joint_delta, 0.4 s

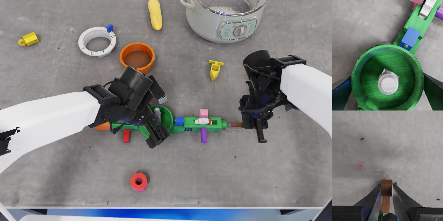R joints 14 105 73 -55 0 101, 326 -218 32, 0 1 -100, -100 -5 0, 13. L joints -38 101 63 -21 9 19, 318 25 47, 26 -43 -86, -85 -53 0, 84. Camera 4 -1 706, 46 0 -89, 3 -100 2

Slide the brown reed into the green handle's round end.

R527508511497501532487 L500500500500500500460
